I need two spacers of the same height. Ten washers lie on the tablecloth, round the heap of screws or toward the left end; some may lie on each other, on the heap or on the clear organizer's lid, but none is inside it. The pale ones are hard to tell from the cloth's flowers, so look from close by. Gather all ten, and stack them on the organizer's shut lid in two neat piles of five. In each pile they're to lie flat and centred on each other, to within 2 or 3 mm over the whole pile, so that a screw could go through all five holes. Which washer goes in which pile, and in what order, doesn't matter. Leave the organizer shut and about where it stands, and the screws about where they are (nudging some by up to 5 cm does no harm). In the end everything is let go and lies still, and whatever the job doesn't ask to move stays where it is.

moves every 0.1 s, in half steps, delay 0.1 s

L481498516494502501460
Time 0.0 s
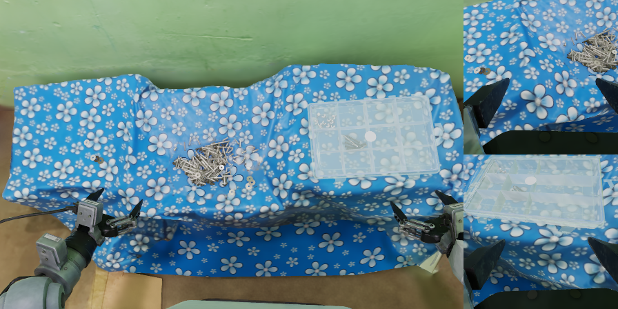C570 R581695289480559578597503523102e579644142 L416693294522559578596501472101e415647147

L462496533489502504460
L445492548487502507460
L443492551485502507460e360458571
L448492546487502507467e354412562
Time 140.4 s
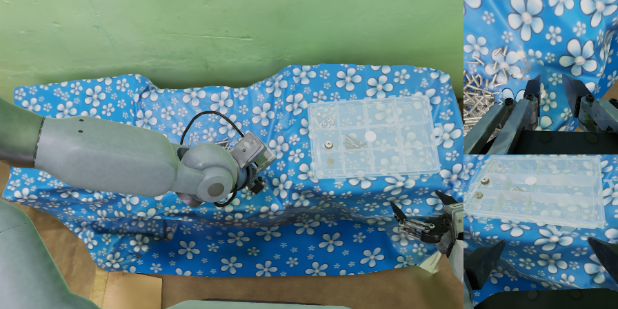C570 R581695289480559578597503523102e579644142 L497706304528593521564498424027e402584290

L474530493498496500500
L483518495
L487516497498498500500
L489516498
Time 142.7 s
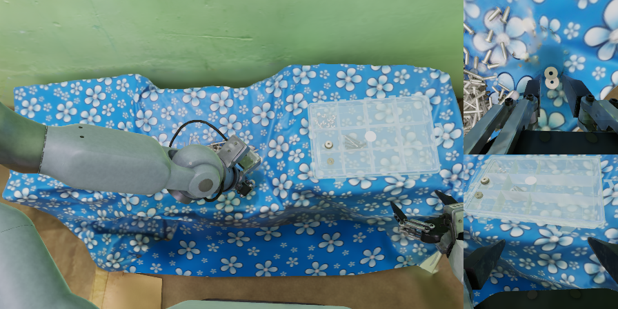C570 R581695289480559578597503523102e579644142 L491718304529595515569491428027e398591290

L503508503
L501506504
L500506498
L499506496
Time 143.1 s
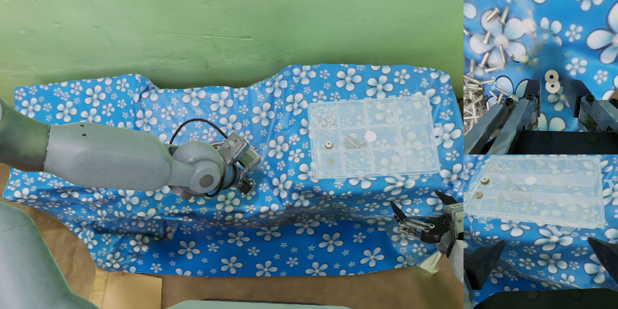C570 R581695289480559578597503523102e579644142 L491720304530595513568488428027e398592290

L497506497
L497506497e507496505
L497506497e507496505
L497506495
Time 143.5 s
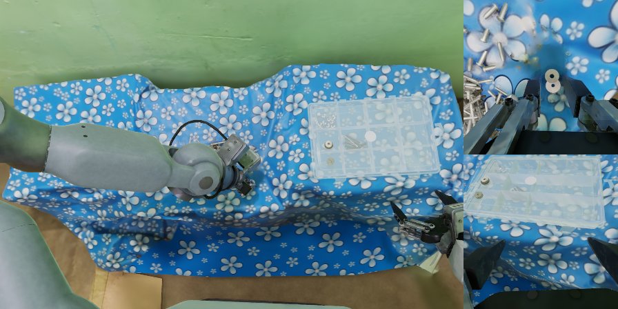C570 R581695289480559578597503523102e579644142 L491721304530594513568488428027e399592290

L500500500
hold
hold
hold
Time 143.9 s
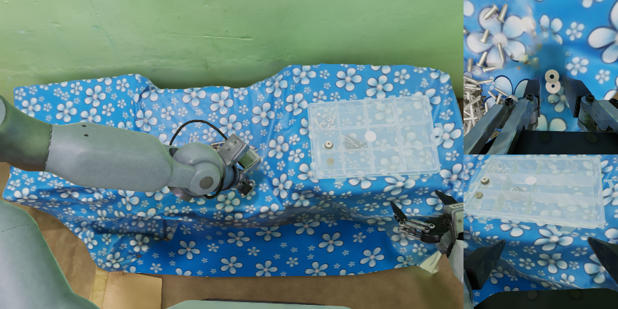C570 R581695289480559578597503523102e579644142 L491721304530595513568488428027e399591291

L500504498
L497506497
L497506497500500500486
L497506497500500500486
L495506497500500500490
L494506499
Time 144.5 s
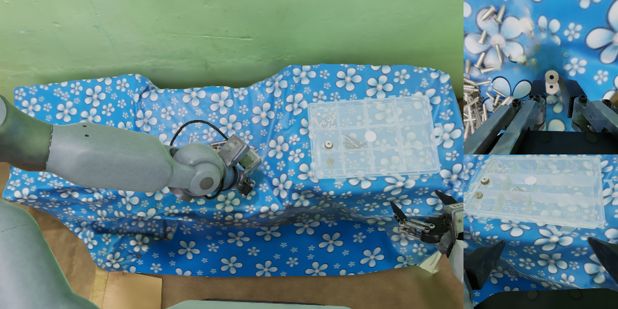C570 R581695289480559578597503523102e579644142 L492721304531594513568488428017e399591291

L493506497
L495504497
L495504497500498502506
L493506497
L497504497
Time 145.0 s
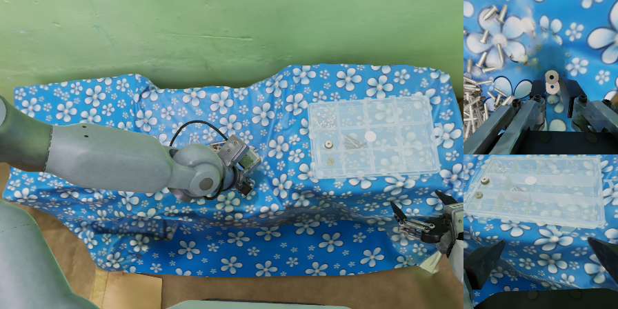C570 R581695289480559578597503523102e579644142 L491721304530594514568489428017e399591291

L497504497
L497504497
L497504497
L497504497
L497504497
L496490499
L496478501
L511456506504504499500
L528440506508508498500
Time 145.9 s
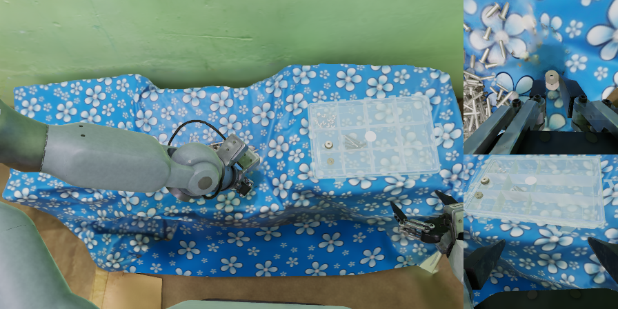C570 R581695289480559578597503523102e579644142 L491718304529595513568489428017e399589290

L548426506510512500500
L563418507512514499500
L578422510514514499500
L586432510514514499500
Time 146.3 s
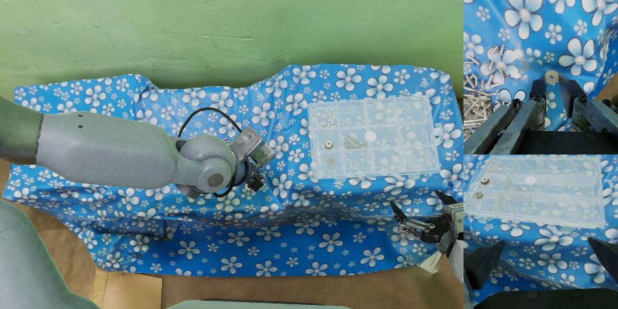C570 R581695289480559578597503523102e579644142 L500705305530594517563494422017e404582291

L584450509512514499500
L576464511512512499500e571468518
L568474510510510500500e566472515
L564480511510508500500
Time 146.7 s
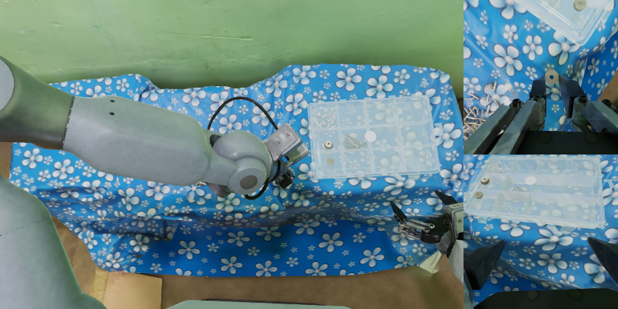C570 R581695289480559578597503523102e579644142 L516696306532592521555500416017e417576295

L560488512508506498500
L555492507506506499500
L542494505506506499500
L527494502
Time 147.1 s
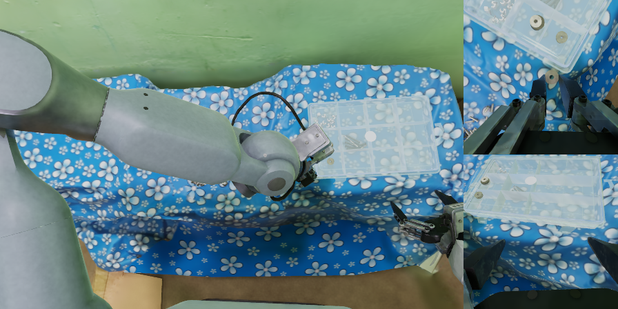C570 R581695289480559578597503523102e579644142 L527694307533591524551505414017e427575298

L521502504
L521506504504502499500e510526510
L521506502e506528511
L518506498
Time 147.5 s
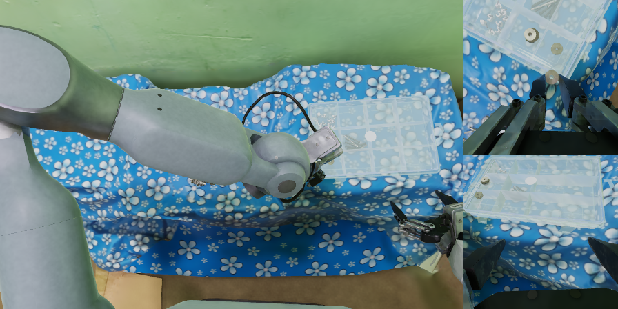C570 R581695289480559578597503523102e579644142 L531695308533591526549507413017e430577299

L515504503502502500500
L513502503
L513502501
L513504501502502500500e501522506
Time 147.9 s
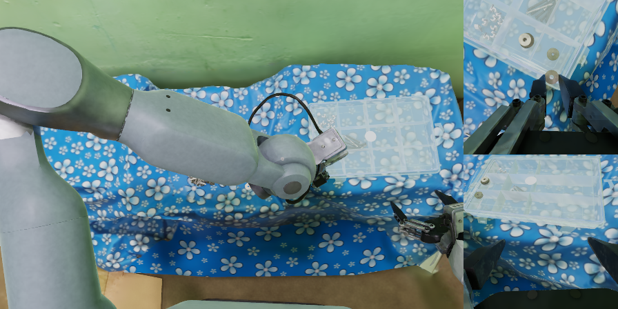C570 R581695289480559578597503523102e579644142 L533697308534591526548507413017e432580300

L511502502e497524507
L506500501
L505496503
L502496502
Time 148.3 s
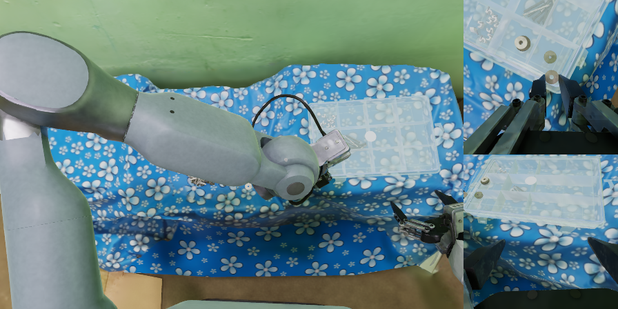C570 R581695289480559578597503523102e579644142 L534698308534590526547508412017e432583301

L502496502
hold
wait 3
L509502504
L516502509
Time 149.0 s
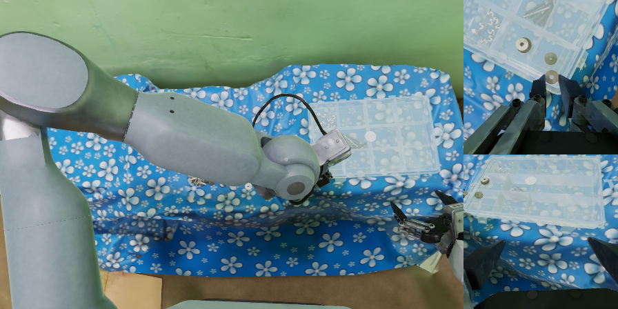C570 R581695289480559578597503523102e579644142 L535697309534590526547508412017e433583301

L519504510
L514504507
L511504506502500500500
L511504506e503518503
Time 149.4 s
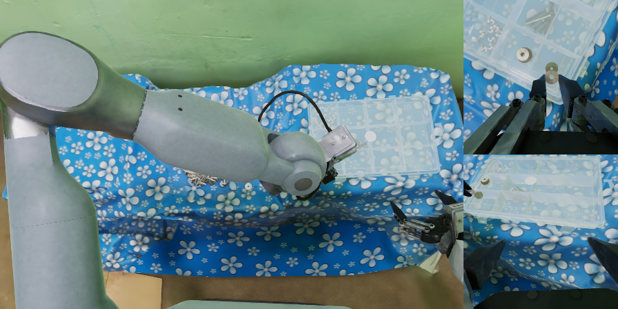C570 R581695289480559578597503523102e579644142 L538698310534590527547508412017e435584302

L511504506e503518503
L509502506
L508502507
L506502501
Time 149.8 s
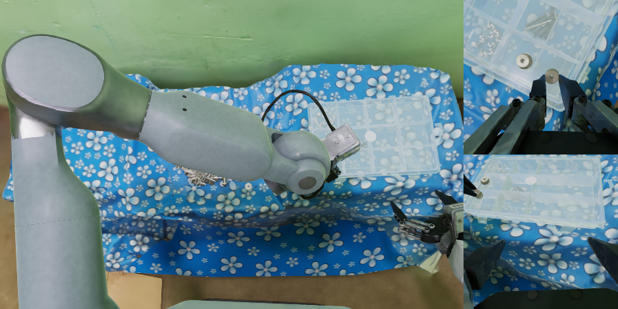C570 R581695289480559578597503523102e579644142 L540698312534590527548509412017e435586302

hold
hold
hold
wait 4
L500500500500500500514
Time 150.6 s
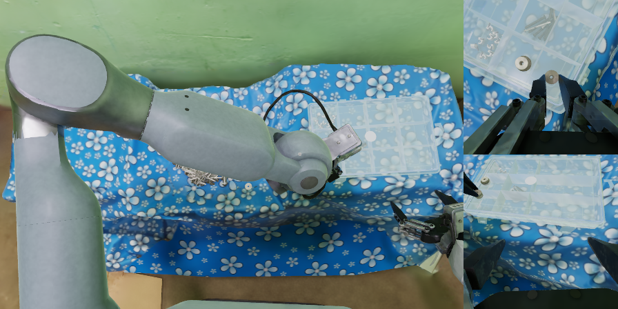C570 R581695289480559578597503523102e579644142 L540698312534590527547509412017e436586302

L500500500500500500505
hold
hold
hold
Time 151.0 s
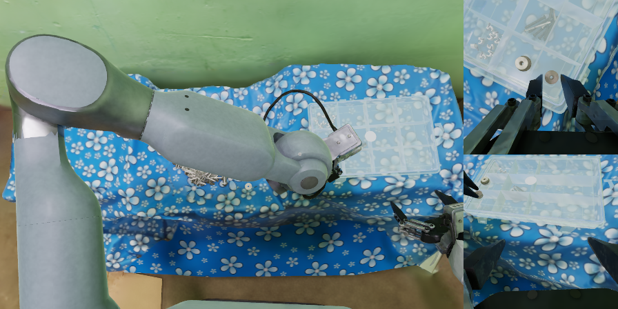C570 R581695289480559578597503523102e579644142 L540698312534590527547509412023e436586302

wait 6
L500490498500500500505
L500478498500500500505
L477470497
L454470493498500498500
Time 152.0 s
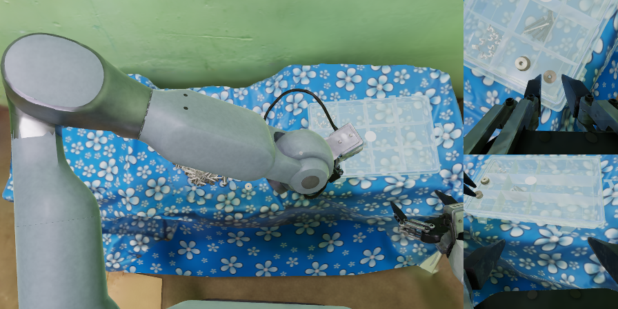C570 R581695289480559578597503523102e579644142 L540696311534590527547508412026e434585302

L436484489496500499500
L430496486496500499500
L436504485
L437508485496502501500e452472477
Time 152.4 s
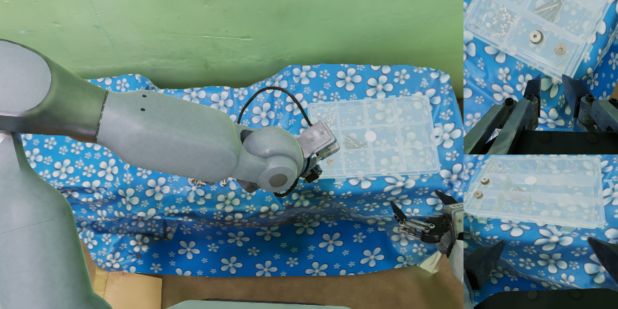C570 R581695289480559578597503523102e579644142 L528693309535590525548506412026e422582298

L433512483494502499500e451468473
L431512492
L432518490496498501500
L433522483494500499500
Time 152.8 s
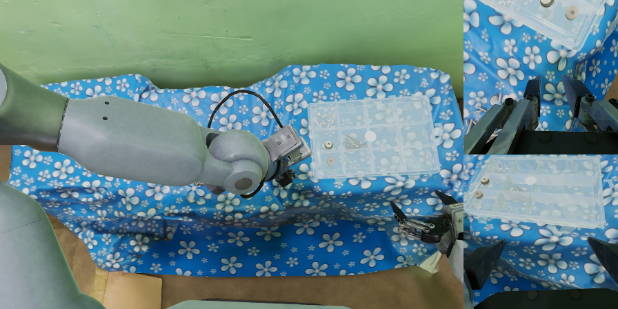C570 R581695289480559578597503523102e579644142 L515695307536591522547503412026e412578294

L436522487e455486473
L438530487496498499500e466486476
L438536489496500499500
L440538488
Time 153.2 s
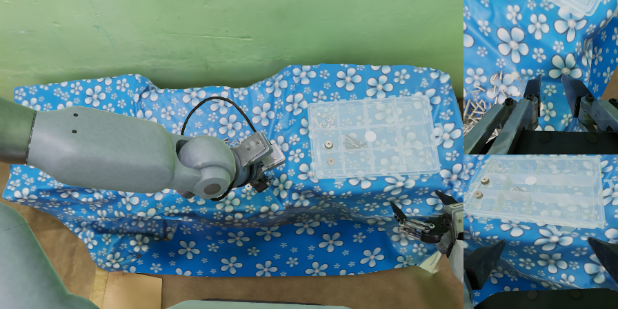C570 R581695289480559578597503523102e579644142 L503701304537591519547499411026e402578289

L450540488494498499500
L460540486494498499500
L464538493
L472530494496500499500
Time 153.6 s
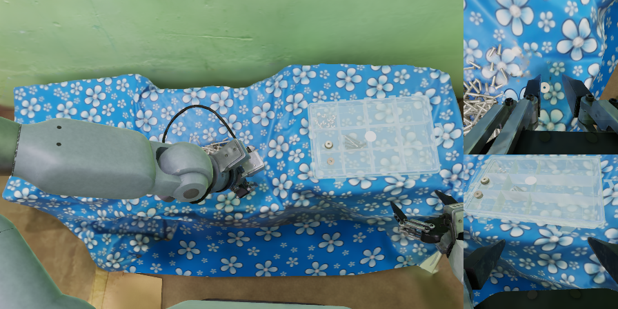C570 R581695289480559578597503523102e579644142 L493708303537591517547497412026e396581286

L483518495
L486516501
L488516501
L487518497
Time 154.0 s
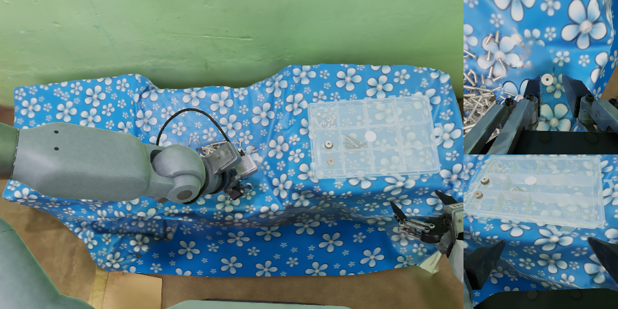C570 R581695289480559578597503523102e579644142 L490712302538591515546495412026e394583285

L489514498
L491512498
L492510500
L492510500498500500500
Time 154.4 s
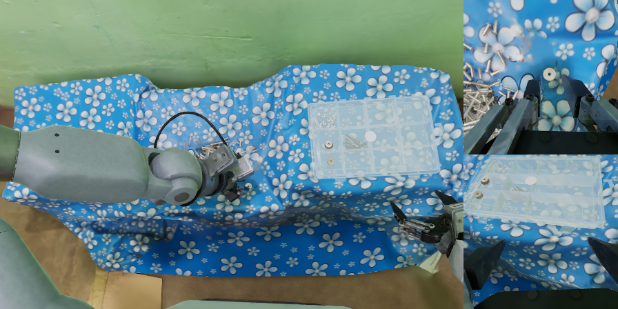C570 R581695289480559578597503523102e579644142 L488715301538591515547495412026e393584285

L492510500
L494508501
L496504499
hold
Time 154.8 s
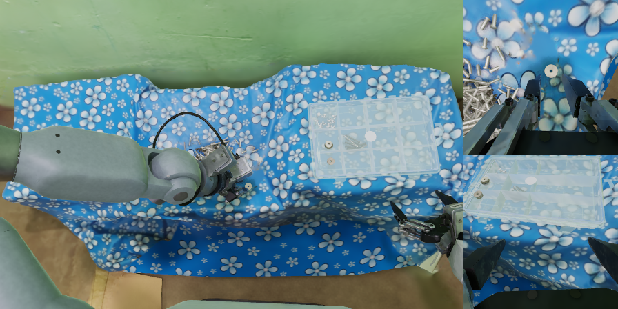C570 R581695289480559578597503523102e579644142 L487716301537592514546494412026e393585285

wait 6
L504504501498498498500
L507508503
L507510505498500498500
L509510502
